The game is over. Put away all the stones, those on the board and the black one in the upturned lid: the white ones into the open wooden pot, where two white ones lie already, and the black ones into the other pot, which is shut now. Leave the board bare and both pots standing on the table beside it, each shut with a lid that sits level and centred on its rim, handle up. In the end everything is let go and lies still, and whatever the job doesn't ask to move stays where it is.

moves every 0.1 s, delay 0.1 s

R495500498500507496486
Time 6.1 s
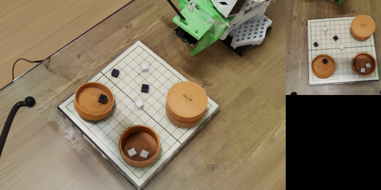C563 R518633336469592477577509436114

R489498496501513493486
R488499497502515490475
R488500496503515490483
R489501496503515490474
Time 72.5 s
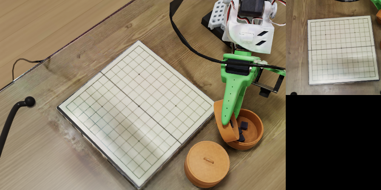C563 R534630302490560420542575551059

hold
hold
R501500500500495506500
R501501500501491513500
R502501499501489514500
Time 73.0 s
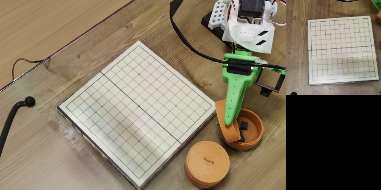C563 R535630302490559420533578553059

R502502500502489514500
R502502500502489515500
R501501500502489515500
R501502501502490514500
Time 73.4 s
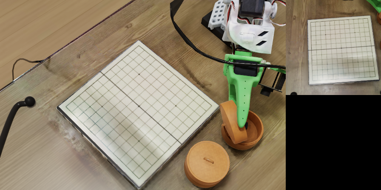C563 R535630301491559419506581558059

R501502501502490514500
R501501500502490515500
R501499499501489515500
R501499499501489515500
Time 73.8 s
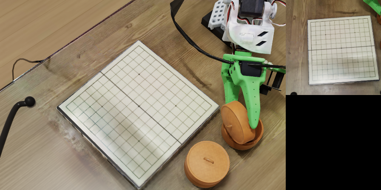C563 R536630301491559420479578560059

R501500499502490515500
R500501500502490514500
R499499499501491515500
R499498499500491515500
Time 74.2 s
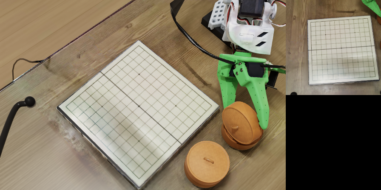C563 R536631302491560421453568557059

R499499499500490515500
R500499499500490515500
R499500499501490515500
R499500499501491515500
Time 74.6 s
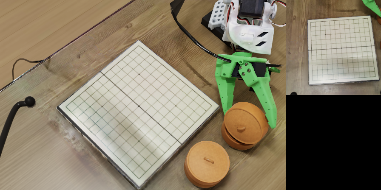C563 R537631301491559419431554548059

R499500499501491515500
R499498498500491515500
R498499499500491515500
R498496498498491515500
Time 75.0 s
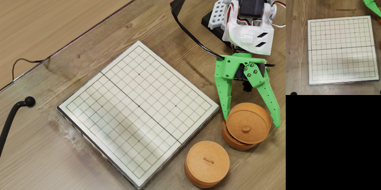C563 R537631301491558419414536536059

R498496498498491515500
R498497498499491515500
R498496498498491516500
R499498499499495509500
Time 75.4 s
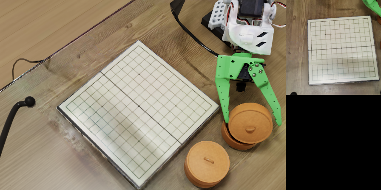C563 R537630301490555417404515522059

R499499499
R499499499
hold
hold
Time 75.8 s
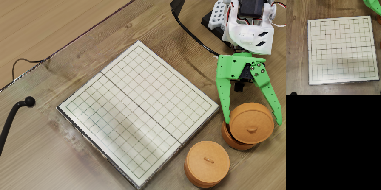C563 R537629301490553416402510518059

hold
R499496500
R499493501501501499500
R484492503499508501500
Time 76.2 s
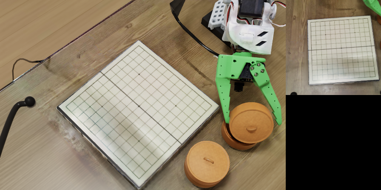C563 R537629301490555417402510519059

R471493505497515504500
R464494505496518505500
R463494504495518505500
R462498505497518505500
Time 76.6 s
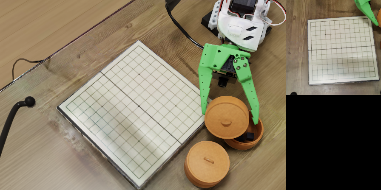C563 R526626302471549418408507538059

R465502506499516505500
R477501504500511503500
R482504504501508502500
R481504503499508503500
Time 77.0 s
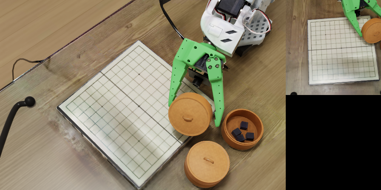C563 R514626304453546425416504555059

R482505504500508502500
R486504503501506502500
R489503502500504502500
R491502501500504502500
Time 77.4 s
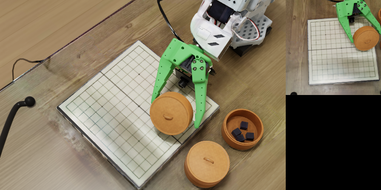C563 R508628305444543429422502562059

R493502501
R496503500
R498506500
R499508500
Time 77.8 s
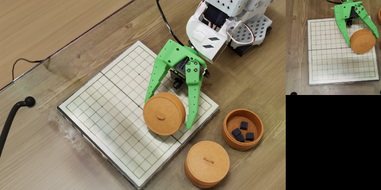C563 R506629306442542430423501564059

R500506500
R499502500
hold
hold
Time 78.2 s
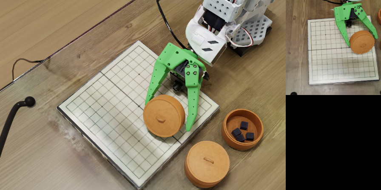C563 R506631306442543431423501564059

hold
R499500499500500500517
R500500500500500500517
R500500500500500500513
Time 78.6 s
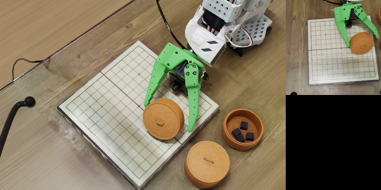C563 R506630306442543431423501564068

hold
hold
hold
hold
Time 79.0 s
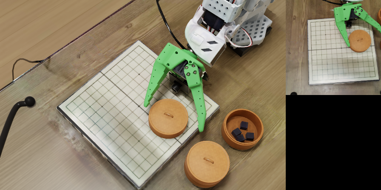C563 R506630306442542431423500564075

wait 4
R501501502506500495500
R502502503511500491500
R500496501510500492500
R500497501510500491500
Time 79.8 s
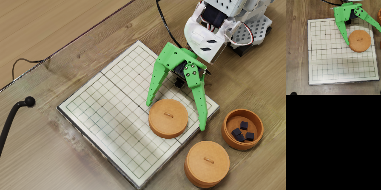C563 R507632307447556437424500564075

R501496500510500492500
R502497500511499491500
R501501499506499495500
R500505499
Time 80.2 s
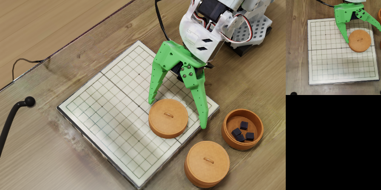C563 R507633308456572447424500565075

R501509500
R501509501
R502510502
R502509501
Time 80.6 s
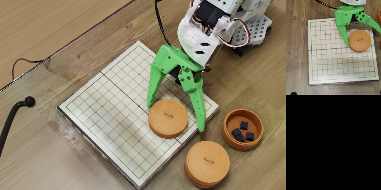C563 R507634307455571446424500565075

R503507501
R503506501
R502504500501499500495
R502502500501499500495
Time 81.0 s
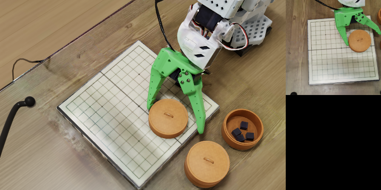C563 R507636307455572447424500565075

R502501500501499500491
R502501500501499500491
R501500500500500500491
R501500500500500500491
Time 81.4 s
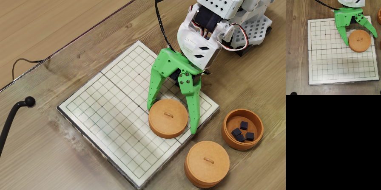C563 R507637307455572447423500564064

R501501500500500500491
R501501500500500500491
R501501500501500500491
R501501501501500499495
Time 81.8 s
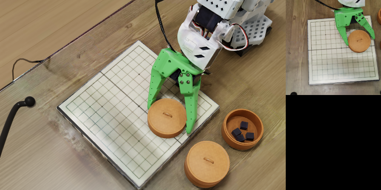C563 R507637307455572447423500564059

R500500500500500500495
R500499499499500500495
R500500500500500500505
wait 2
R499494499
R499488499
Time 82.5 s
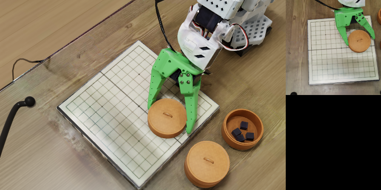C563 R507637307456572447423500564059

R512485496499493501500
R525482493498487501500
R523486493498488501500
R524492494499487501500
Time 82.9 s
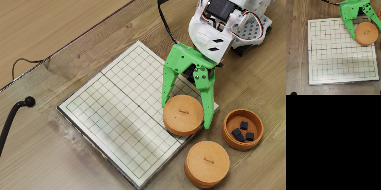C563 R514632306462573443417500555059

R530495493499483501500
R532496492498481501500
R529497493498483500500
R519498495499489500500
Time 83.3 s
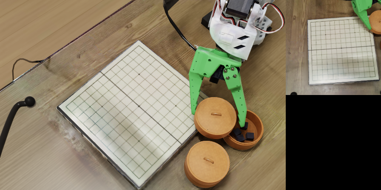C563 R526631304476573436406500534059

R515497495498491500500
R514496494498491500500
R514496494498491500500
R511497495498493500500
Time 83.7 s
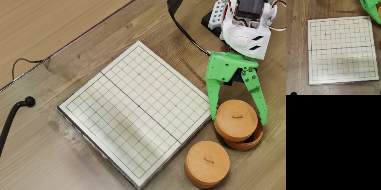C563 R533631302486573433402500521059

R509497496498495500500
R505497497499497500500
R502500498
R500503499500500500500
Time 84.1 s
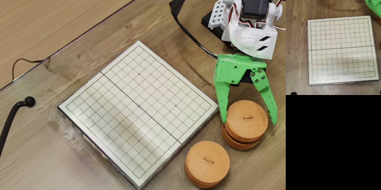C563 R536631302490573432401500514059

R500505500
R499503500
R499502500
R499502499
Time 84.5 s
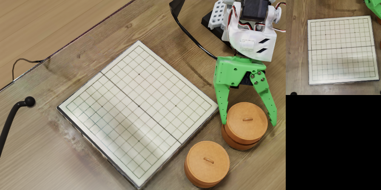C563 R536632301490573432401500514059

hold
hold
hold
hold
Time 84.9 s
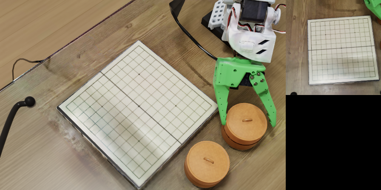C563 R536633301490573432401500514059

R499499500500500500514
R499499500500500500513
R500499500500500500510
hold
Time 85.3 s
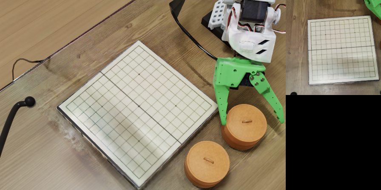C563 R536633301490573432401500514070

hold
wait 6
R496490499499503500500
R490479499498506500500
R494467509505504499500
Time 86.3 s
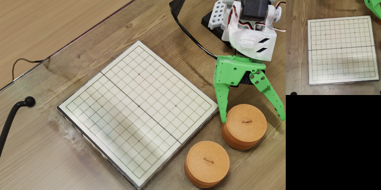C563 R536631302490574433401500515071

R500463521514502498500
R501474512506501499500
R499490501
hold
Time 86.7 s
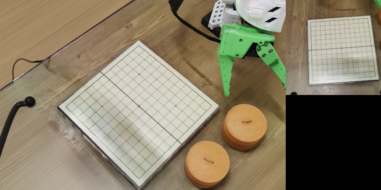C563 R535621307490581443402500518071

hold
hold
hold
hold
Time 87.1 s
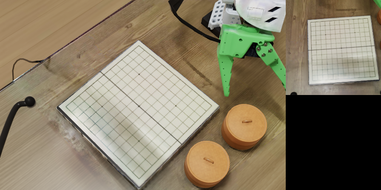C563 R535620307489581443402500518071

hold
hold
hold
hold
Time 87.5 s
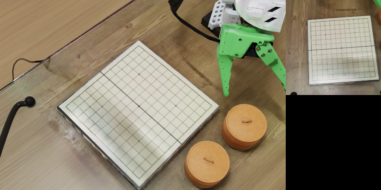C563 R535620307489581443402500518071

hold
hold
hold
hold
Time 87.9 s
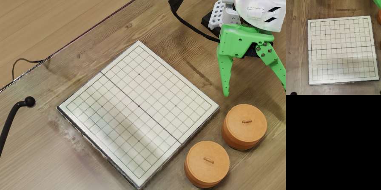C563 R535620307489581443402500518071

done
